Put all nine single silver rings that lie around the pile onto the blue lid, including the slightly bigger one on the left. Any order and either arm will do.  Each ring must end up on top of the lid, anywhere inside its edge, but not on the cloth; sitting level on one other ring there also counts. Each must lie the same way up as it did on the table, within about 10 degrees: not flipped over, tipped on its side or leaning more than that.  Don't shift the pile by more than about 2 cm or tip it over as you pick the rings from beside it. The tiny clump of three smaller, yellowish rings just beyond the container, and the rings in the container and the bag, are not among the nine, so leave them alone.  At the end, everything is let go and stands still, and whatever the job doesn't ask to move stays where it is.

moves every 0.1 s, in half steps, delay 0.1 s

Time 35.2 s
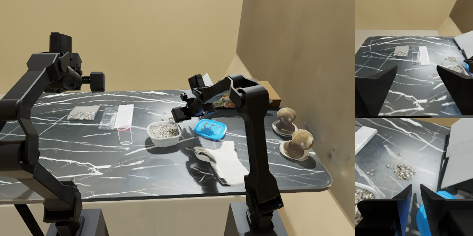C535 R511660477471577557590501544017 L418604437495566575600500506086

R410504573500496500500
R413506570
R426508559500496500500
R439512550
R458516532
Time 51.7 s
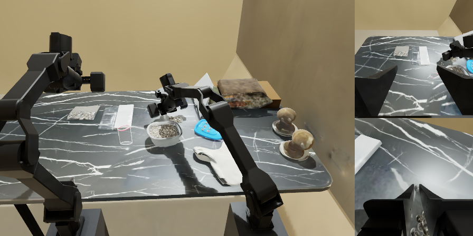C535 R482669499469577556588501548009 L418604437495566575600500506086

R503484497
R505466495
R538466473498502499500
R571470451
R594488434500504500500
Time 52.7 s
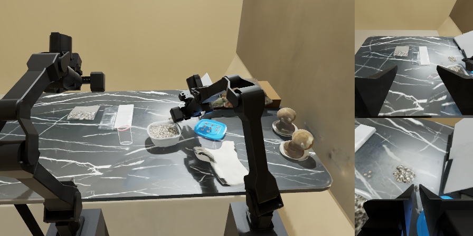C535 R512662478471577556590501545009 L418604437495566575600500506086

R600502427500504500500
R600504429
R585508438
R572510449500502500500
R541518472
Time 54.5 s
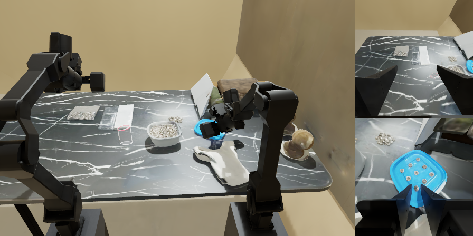C535 R539666458472577557591502542018 L418604437495566575600500506086

R500466500
R501436496499502498500
R501416488495506497500
R503408472485516494540
R505408458477526494540
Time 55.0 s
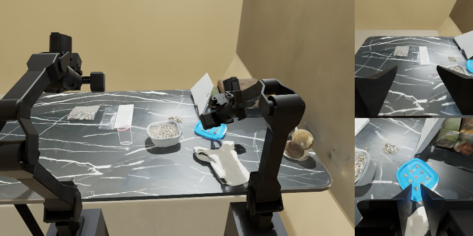C535 R539652456475580555592501539025 L418604437495566575600500506086

R506422456477526494529
R506436460481522493507
R504456476489514495500
R503466488494508498500
R501484496
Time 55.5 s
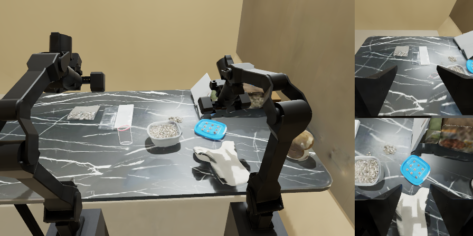C535 R540636448489588546597500523060 L418604437495566575600500506086

R499494498
hold
hold
hold
hold
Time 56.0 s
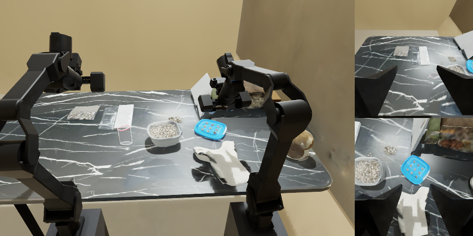C535 R540634448489589545598501522060 L418604437495566575600500506086

hold
hold
hold
hold
hold
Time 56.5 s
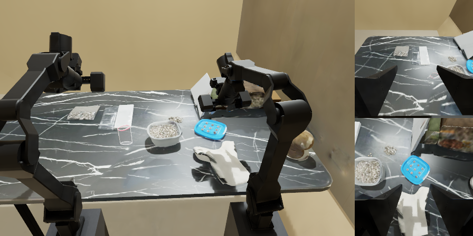C535 R540634448489589545598501522060 L418604437495566575600500506086

hold
hold
hold
hold
hold
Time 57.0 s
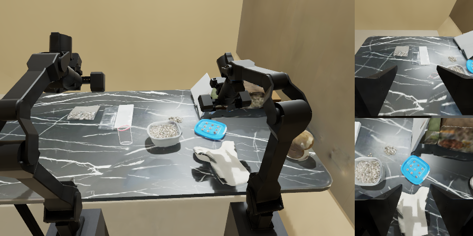C535 R540634448489589545598501522060 L418604437495566575600500506086

done
